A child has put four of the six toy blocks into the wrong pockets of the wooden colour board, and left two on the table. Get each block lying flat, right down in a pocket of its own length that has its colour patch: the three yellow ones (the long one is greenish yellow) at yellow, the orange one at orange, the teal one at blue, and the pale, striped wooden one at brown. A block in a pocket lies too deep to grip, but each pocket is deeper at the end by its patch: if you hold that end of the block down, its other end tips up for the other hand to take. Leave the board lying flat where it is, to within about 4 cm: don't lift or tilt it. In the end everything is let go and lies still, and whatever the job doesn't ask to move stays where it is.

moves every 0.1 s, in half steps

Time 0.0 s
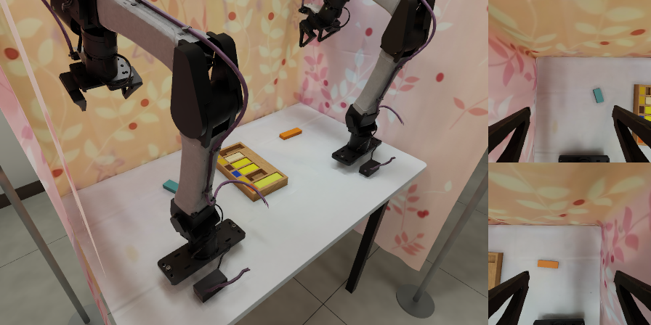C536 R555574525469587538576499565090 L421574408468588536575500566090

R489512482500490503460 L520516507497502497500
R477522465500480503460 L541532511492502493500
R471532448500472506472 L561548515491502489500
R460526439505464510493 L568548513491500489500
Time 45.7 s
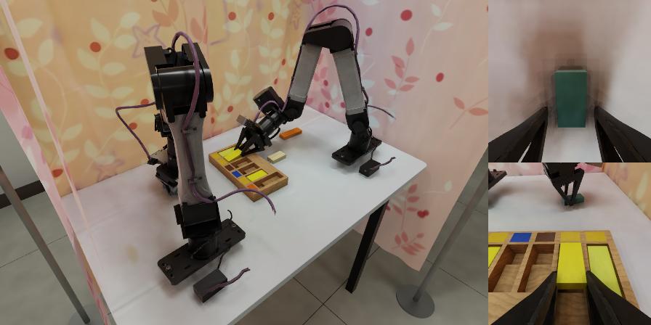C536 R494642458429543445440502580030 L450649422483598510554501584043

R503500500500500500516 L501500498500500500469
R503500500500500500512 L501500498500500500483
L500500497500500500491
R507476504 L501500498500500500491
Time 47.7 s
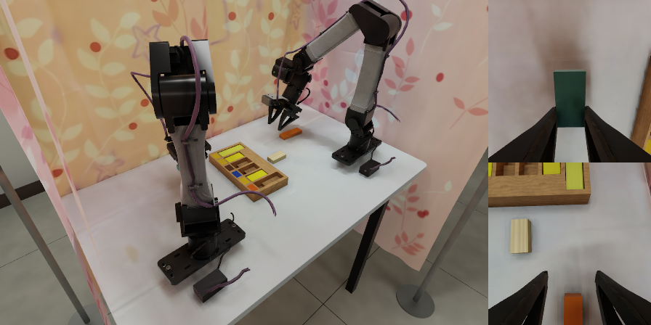C536 R527635490456584470443499582050 L460635423486599509581506558028

R587498546523494464500 L536484526501542496490
R590498546523492461500 L538484527500546497490
R584496543521494463500 L536484526500542497490
R584498546521492463500 L540486527498546496490
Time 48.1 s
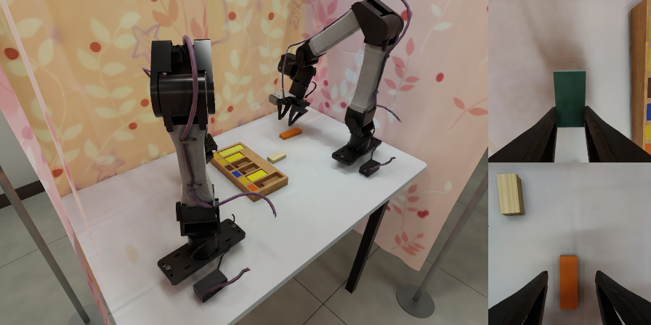C536 R537636499468593480443498582050 L464634425488599510591507542028

R589504547523492461500 L544488525498550496490
R574504534517492467500 L537488524500542494490
R552516516511492475500 L540488524500546494490
R534526500504492483500 L543488524498550496490
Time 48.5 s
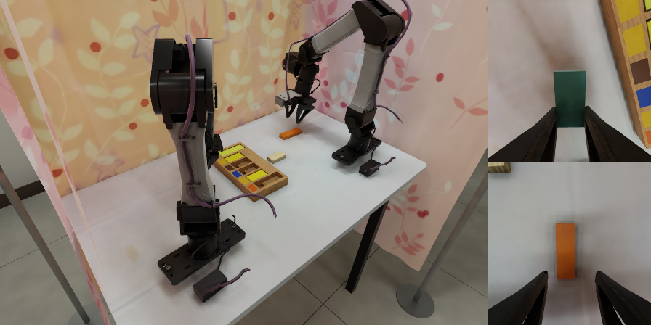C536 R544637505478597488442497582050 L469634427490599510597508523028

R525522495500494487500 L553488527497558495490
R523518491499496489500 L556488527497560495490
R521510491498496490500 L556488527497560495490
R519506490498496490500 L554488526497560495490
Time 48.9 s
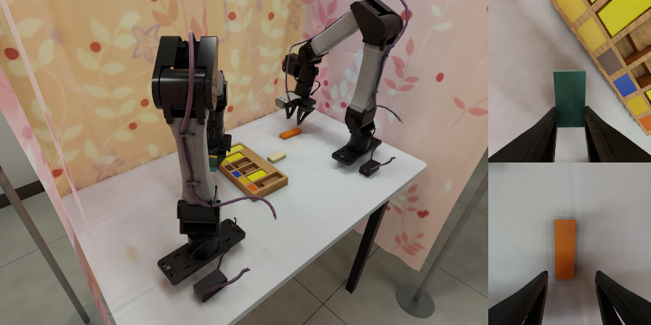C536 R545639506480597489442497581050 L476634429493599509600508496028

R520506489498496490500 L554488526494562495490
R520506489498498490500 L556490524494562495490
R519506487497498492500 L559490524494562495490
R515504489495498493500 L558490521495562493490
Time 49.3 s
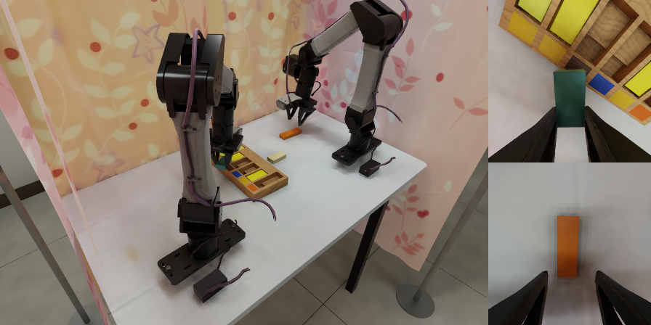C536 R546640505482598489441498581050 L484635432494600507594507468028

R511502491497498495500 L558490521495562493490
R505500494 L557488520495562493490
R503500497 L558490521492562493490
L557490520492560493490
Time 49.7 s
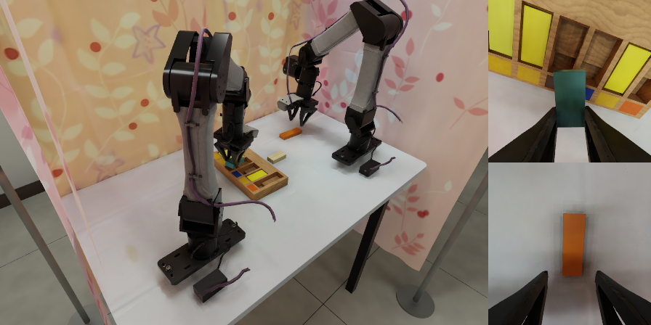C536 R548640504484598488440500580050 L491635435496600504582506443028

L545490515495546493490
L539492510495542493490
L536494507495538493490
L538494511495536493490
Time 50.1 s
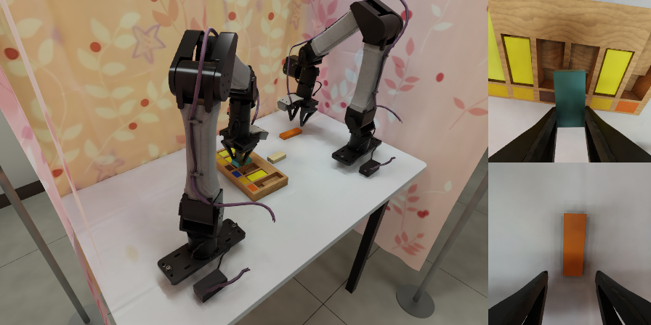C536 R548640504484598488440500580050 L495635436496600502570504428028

L533494510497528492490
L525496508497520492490
L520502507499514492490
L519506506499512492490
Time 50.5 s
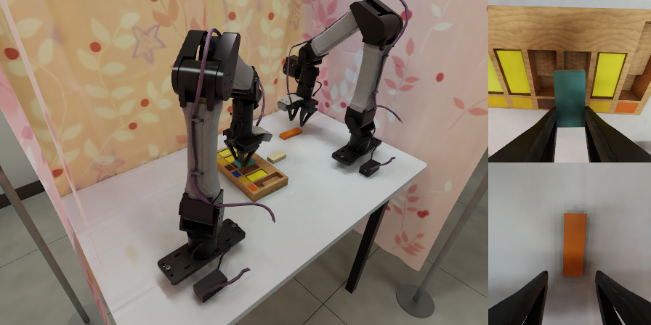C536 R548640504484598488440501580050 L497636436497600501564503423028

L520510507499510492490
L520512504499510492490
L519510503498508493490
L518506500498508493490
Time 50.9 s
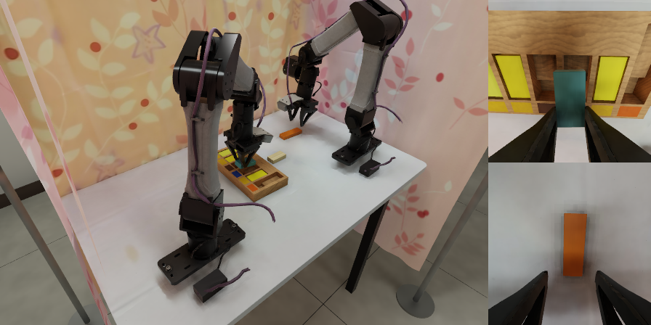C536 R548640504484598488440501580050 L497637437497600502563503422028

L517502502498508493490
L516502500498506493490
L516502500498506493490
L516502500498506493490
L514500502498506493490
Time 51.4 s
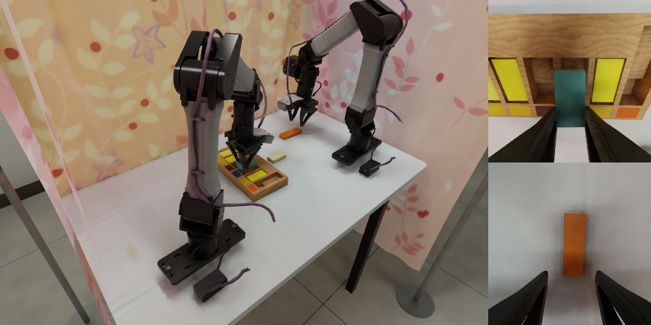C536 R548640504484598488440501580050 L498638437498600501562502421028

L511498502500504494490
L507496504
L505496504
L500496506
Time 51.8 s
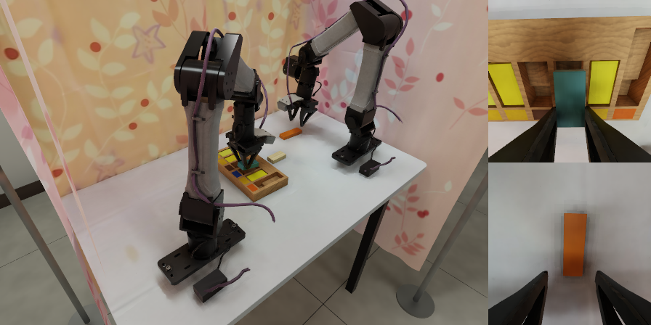C536 R548640504484598488440501580050 L499638436500600500561500420028

L500496506
L500496506
L500496506
L499496504
hold
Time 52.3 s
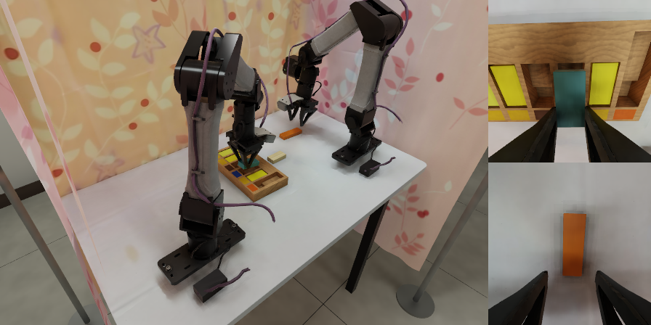C536 R548640504484598488440500580050 L499638437500600501560500420028

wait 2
R500518503500504500500 L498500499
R499532504500506500500 L497500497499502502490
R500532503500506500500
R504536498500506500500 L497508497
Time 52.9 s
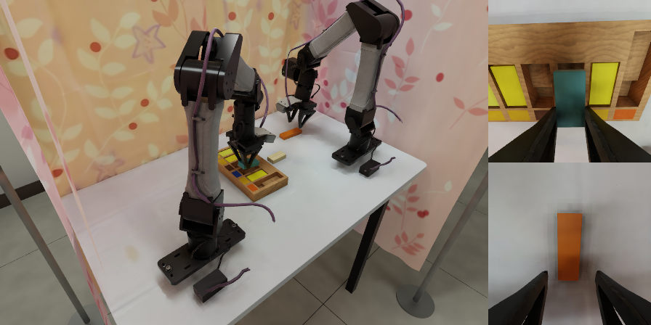C536 R547643505484598488441500581050 L499638437500600501560500420028

R507534495500506500500 L498514499496500502490
R508534497498506499500 L498518499
R508530497 L498520499
R507526498 L500520500
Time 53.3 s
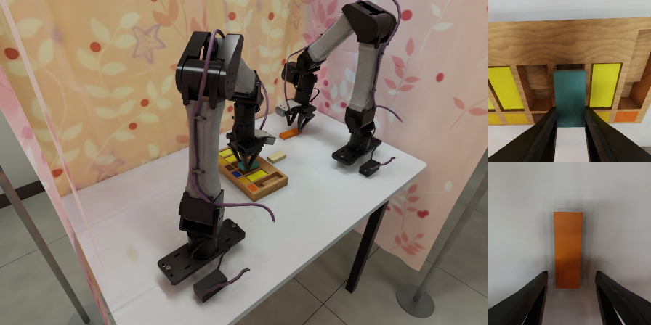C536 R547647506483598489442499581050 L499639437500600500560500420028

R510526495 L502520501497500500490
R509526492 L500524500
R509526492 L501526498494500500490
R509518492 L501518498
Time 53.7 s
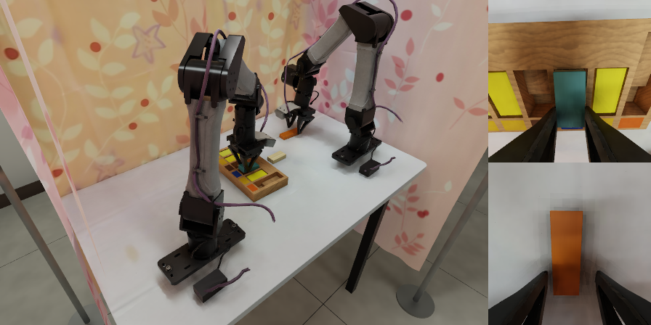C536 R547649506483598489442499581050 L499642438500600498560499420028

R509514492 L501512498
R511510491 L501508498
R511510491 L501506498
R512510489 L501506498
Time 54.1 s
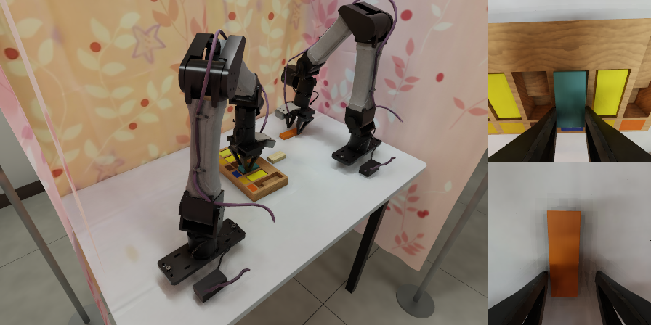C536 R546649506483598490442499582050 L499642438500600498560499420028

R512510489 L500506497
R511508491 L500506497
R505504497 L500504497
L500502497
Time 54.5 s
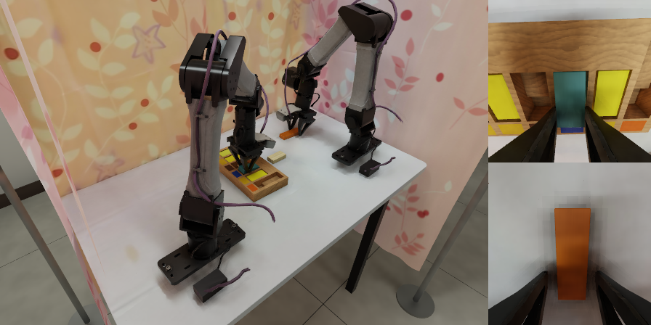C536 R548651505484598488443500582050 L500643438500600498560499420028

hold
hold
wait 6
R500500500500500500470 L501502498499500502515
R500500500500500500470 L501502498499500502515
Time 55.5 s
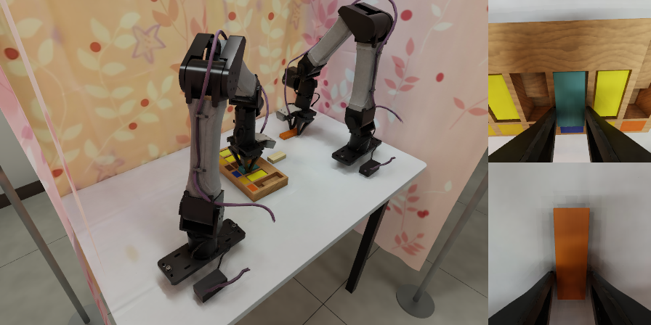C536 R548651505484598488443500582032 L500643438500600498560498420036

R501500498500500500482 L500500497499500502512
R500498500500500500492
R500498500500500500492 L490472494
R500498500500500500492 L481446492500498500500
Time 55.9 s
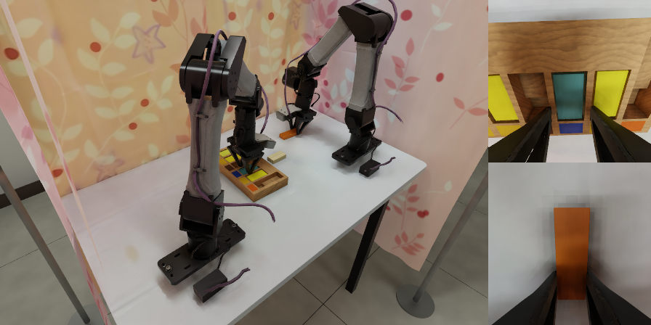C536 R548651505484598488443500582028 L500643437500600496560497420042

R500480500 L458436475
R500462500 L443430465
R500444500 L430434456
R494420500 L425452441
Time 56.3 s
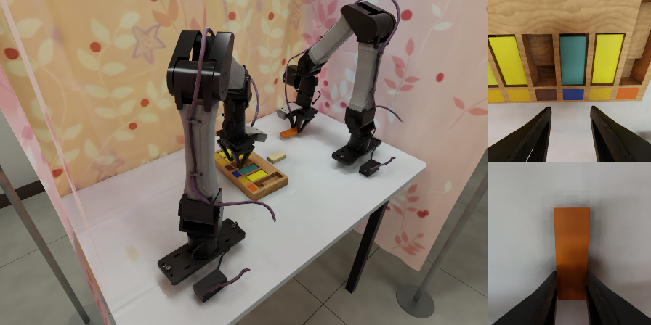C536 R548647504484598488443501582028 L491634433501600498561498421042

R491406495 L423466436
R493400486 L424470438
R499426483 L448476456
R491456455498496496490 L450474457500506503500
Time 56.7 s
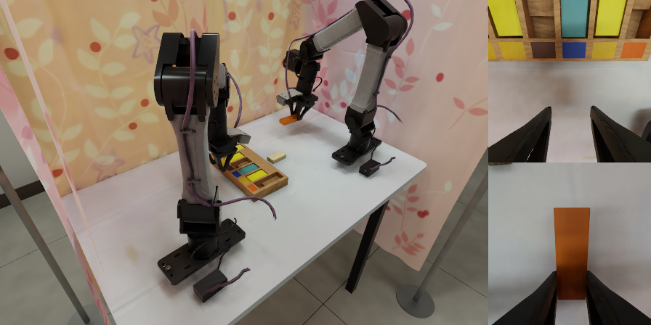C536 R547635505482598490444498583028 L481631425501600497562497422042

R485478429497496495490 L443474453500506503500
R476486411500496494490 L429472442
R487490436 L445474453
R488492440501506496490 L451476456500506503500
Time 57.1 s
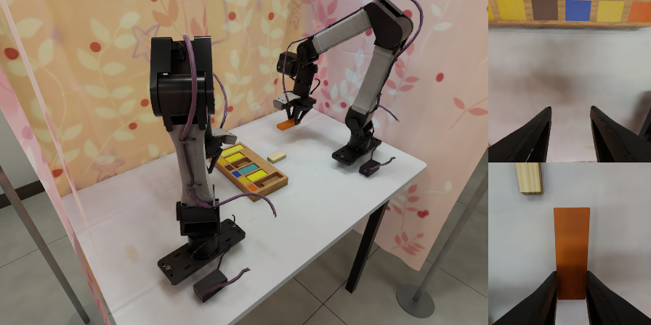C536 R543633493485598488440500580028 L471628419501600498563497422042

R484494436504506495490 L450480454499506504500
R478494421504504495490 L439478445
R480492443504504498490 L456480457499506504500
R479494451506508500490 L469482465499508504500
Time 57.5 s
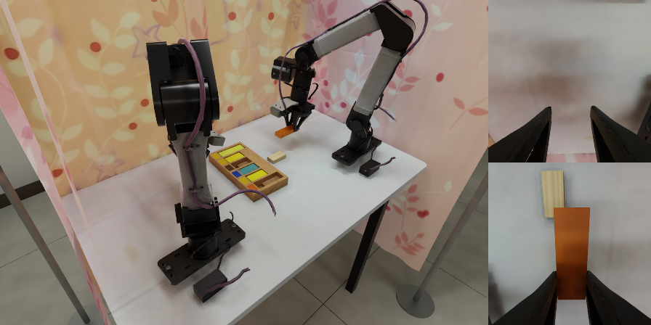C536 R540633481488599488439502579028 L464626414501600498563498422042

R477496444506508500490 L475488471497508503500
R469496426507504498490 L472488468
R473492448506506502490 L478488473
R471492451506510502490 L489490480
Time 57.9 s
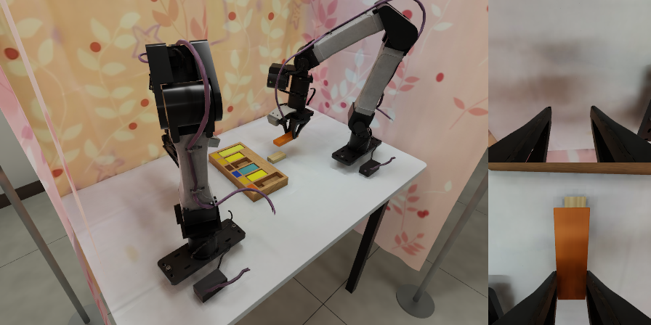C536 R538634470491599489438503579028 L461625411501600497561497421042

R466492447507510504490 L496492483
R459492428507504504490 L496492486
R462490449506506505490 L496492486
R455488451505508507490 L496492486
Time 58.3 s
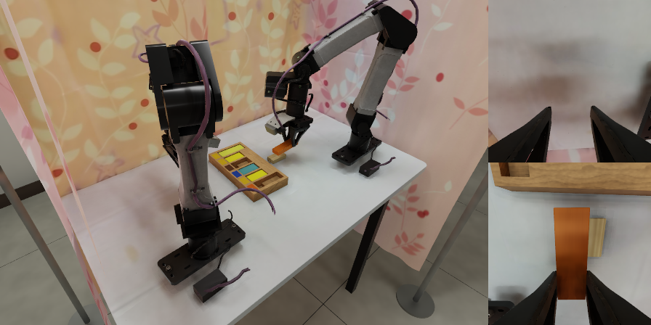C536 R536635460494599491438504578028 L461625411501600497560497420042

R450486444505508507490 L496494489
R447486423505504507490 L497498492
R454486442505504507490 L498500496
R456486444503506508490
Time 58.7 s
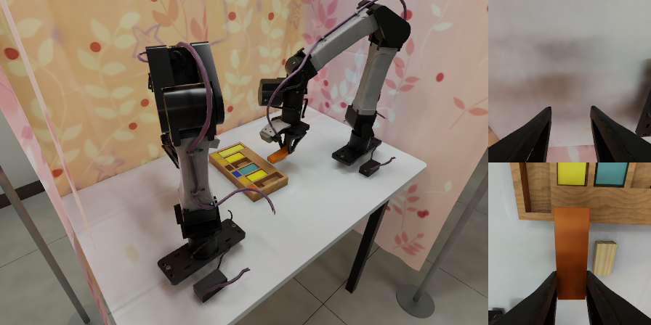C536 R532635450495600492438503578028 L460624410500600497560498420042

R454488437505506507490
R450488423505504507490
R458488438502504507490
R462488449502506507490
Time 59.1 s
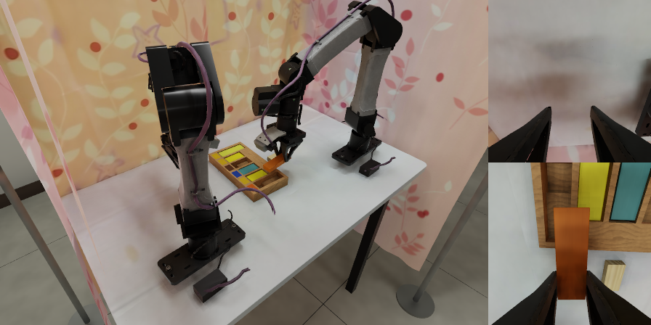C536 R528635440496600493438503578028 L460624409500600497560498420042

R465488454502506507490
R462490452502504507490
R469490453503500505490
R473490461503502505490
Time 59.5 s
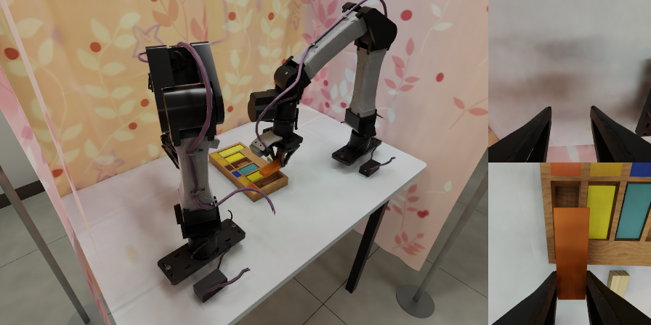C536 R525635434496600494439502579028 L460624409500600497560498420042

R475488471502502507490
R481494479
R483500486
R482506487
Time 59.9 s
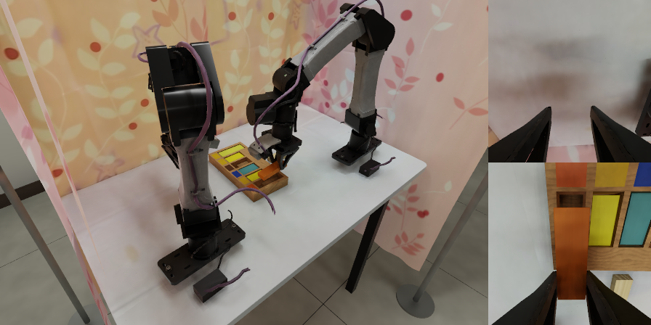C536 R525636432497600495440502580028 L460624409500600497560498420042

R482510487502498507490
R482512487502498507490
R484506488502498507490
R485504490500498506490
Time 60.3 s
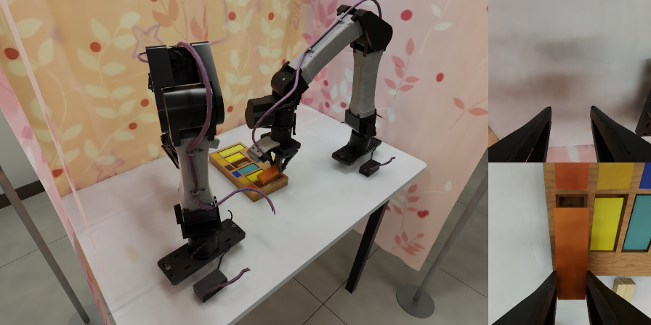C536 R524638431497600495440502580028 L460624409500600497560498420042

R487500491500498506490
R488498492500498506490
R488498492500498506490
R488498492500498506490
R490498494500498506490
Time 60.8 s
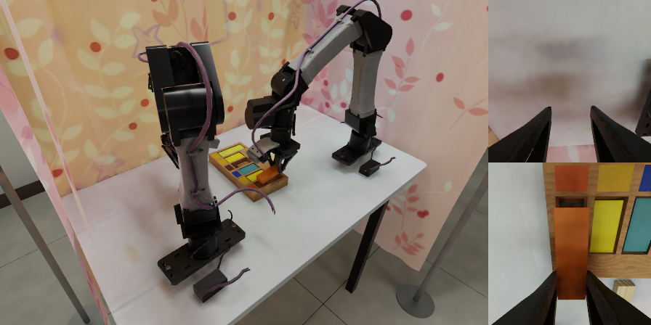C536 R523638431496600495440502580028 L460624409500600497560498420042

R491498495
R493496496
R496496499
R496498499
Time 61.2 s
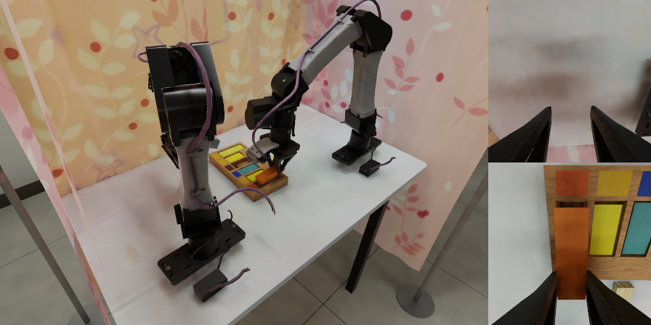C536 R523638430495600495439501579028 L460624409500600497560498420042

R496498499
R497498497
R498496499
hold
R498506499501500498490
R500514497500502497490
R500520497
R500522497501502496490
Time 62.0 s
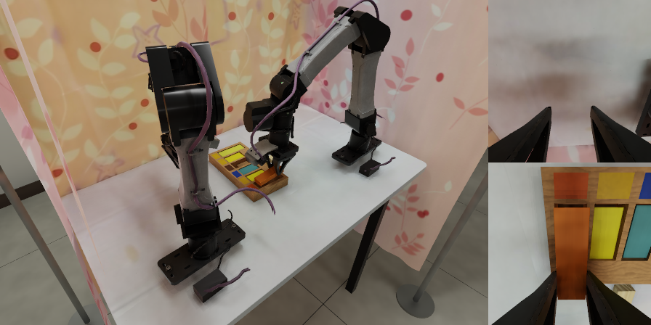C536 R522640430495600496440501580028 L460624410500600497560498420042

R501518498
R500518497
R498516496
R497518495
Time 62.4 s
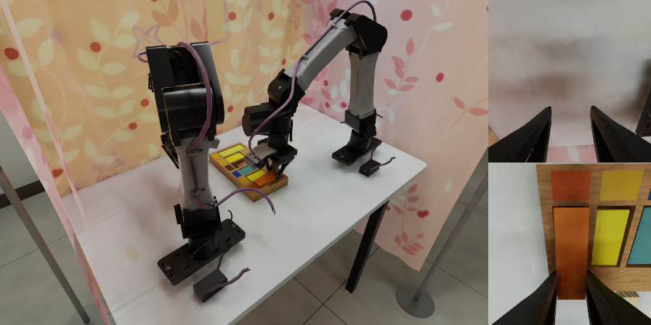C536 R522642429496600496440501580028 L460624410500600497560498420042

R500514497
R501508498
R500504500
R500504500
R501504498
R500504500
R500504500
R501504498
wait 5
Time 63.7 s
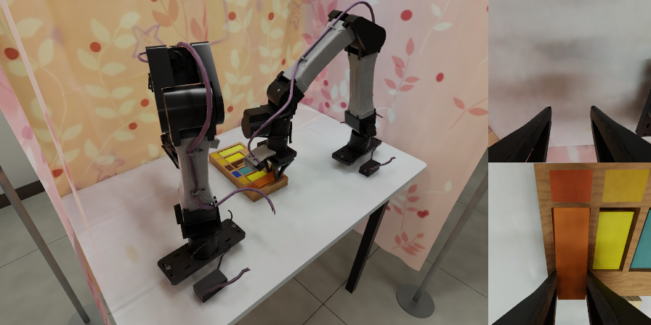C536 R521643429497600496440501580028 L460624410500600497560498420042

R500502500498500499516
R500502500498500499516
R502500501498500499513
R507498504
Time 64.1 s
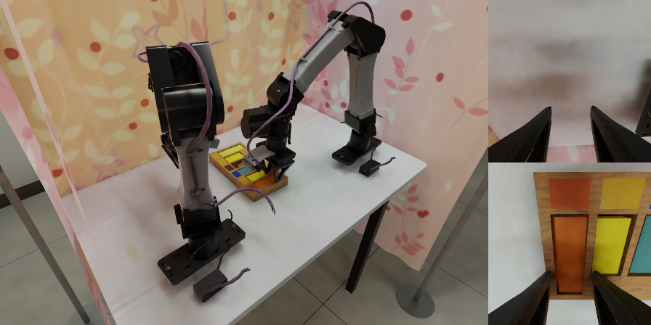C536 R520644429495600496440501580043 L460624410500600497560498420042

R514476512
R517456517
R520448541498500499507
R522442564496500505507
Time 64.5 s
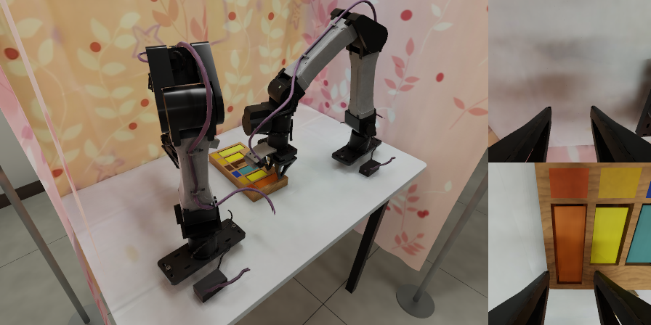C536 R521640431495600495441501580048 L460624410500600497560498420042

R519450567496500507500
R527470576496498505500
R529486577496494505500
R526492577496494505500
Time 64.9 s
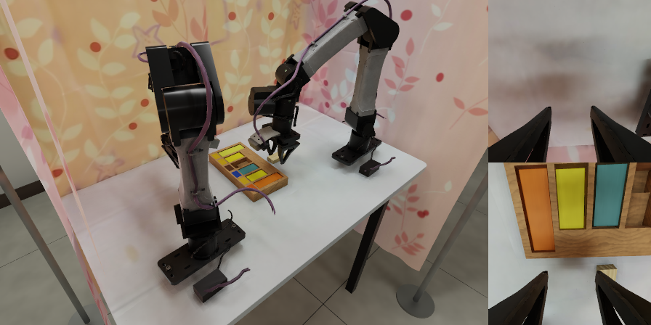C536 R525637444493600494443500582050 L460624410500600497560498420042

R519490577494494510500
R511486570492492512500
R509486566492492512500
R506488542494490510500
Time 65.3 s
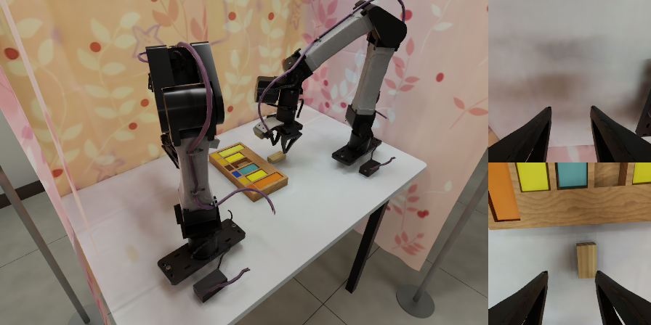C536 R528637457490599493445500583050 L460624410500600497560498420042

R505494531494488510500
R506498526495490509500
R505500528495492509500
R502498528495494509500
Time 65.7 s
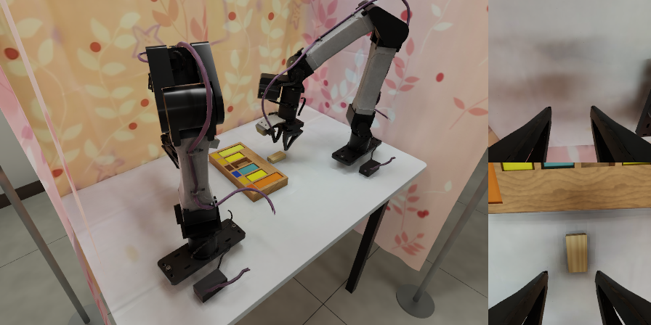C536 R529638462488599491443500582050 L460624410500600497560498420042

R500496521495494509500
R498492511495494509500
R499496504496494507500
R498500499496496507500
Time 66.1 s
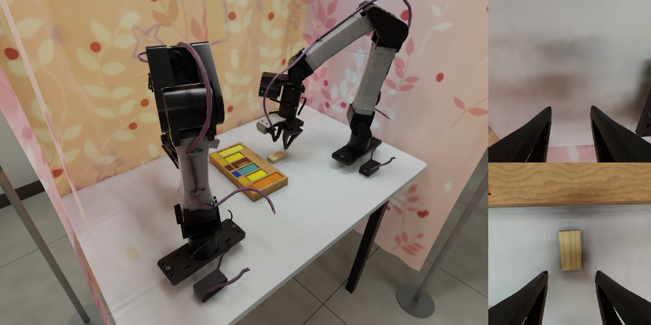C536 R529639465486599490442500581050 L460624410500600497560498420042

R500506497496496505500
R498508499
R496504499
hold
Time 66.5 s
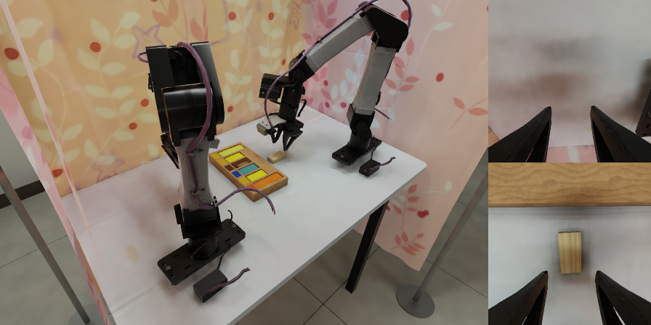C536 R529640465485598490441499581050 L460624410500600497560498420042

hold
R504502498
R504502498
R504500498
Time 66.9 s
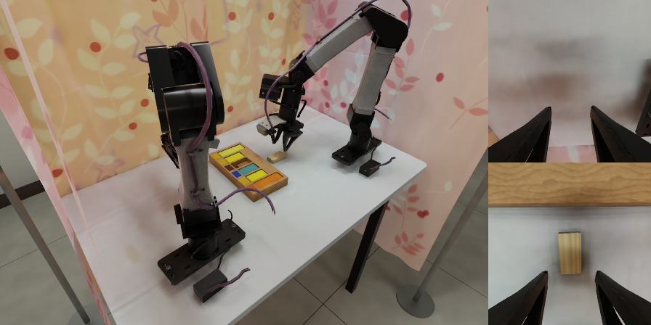C536 R529640465484598489441500581050 L460624410500600497560498420042

hold
hold
hold
R504514501500498500500
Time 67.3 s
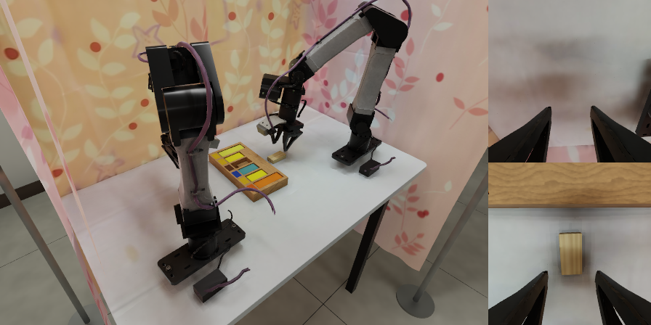C536 R529640464484598488440500580050 L460624410500600497560498420042

R506526502500494500500
R505528504500494500500
R500528503
R495522503
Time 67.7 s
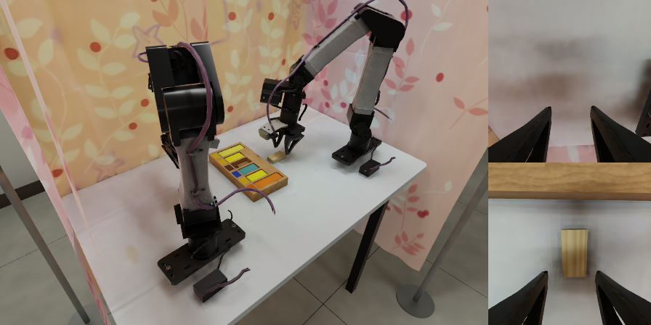C536 R531645465486598487439501579050 L460624410500600497560498420042

R493522502
R493520502500498503500
R493518502
R494518500
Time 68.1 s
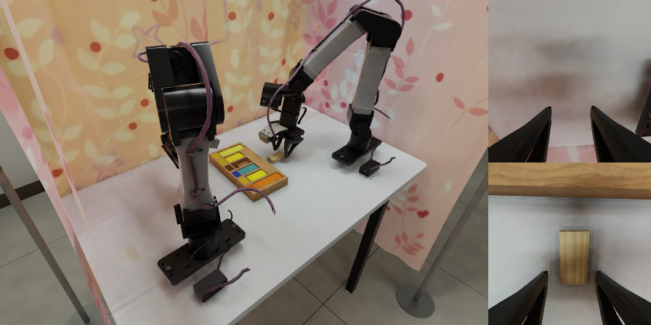C536 R530648465486598487438501578050 L460624410500600497560498420042

R496520502
R496516502
R496510502
R494504500
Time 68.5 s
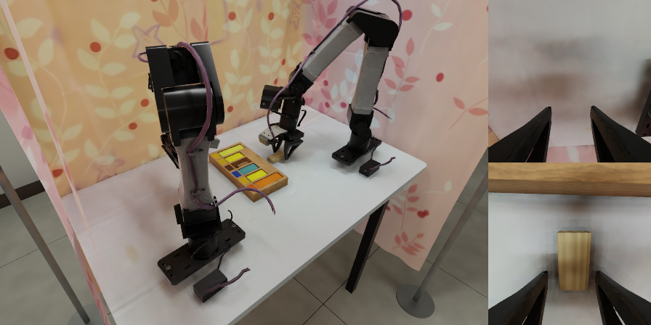C536 R530650465485598487438501578050 L460624410500600497560498420042

R496502499
hold
hold
hold
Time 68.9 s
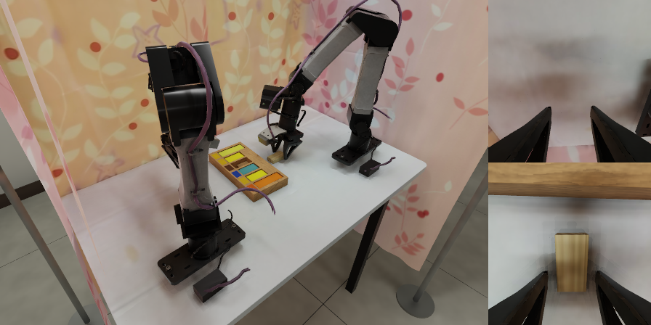C536 R530650465485598487438500578050 L460624410500600497560498420042

hold
hold
hold
R502500501501500498470
R502500501501500498470
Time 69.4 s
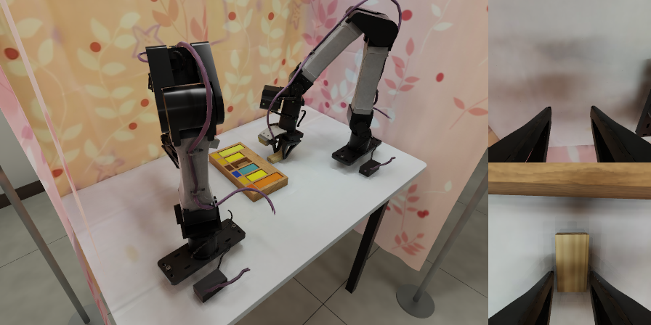C536 R530650465485598487438500578033 L460624410500600497560498420042

R502500501501500498483
R502498501501500498491
R500498503502500501491
R499498502502500501491
R499472502
R502448501
R491408498503500500490
